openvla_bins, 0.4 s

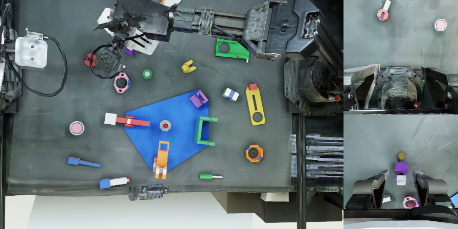R -105 -199 803, -7 5 100, 85 53 3, 45. L -323 -99 594, 1 2 100, 0 100 -2, 63. Camera 852, 6 -3 -100

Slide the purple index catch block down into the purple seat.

128 128 137 128 128 128 187 128 128 128 128 128 128 255
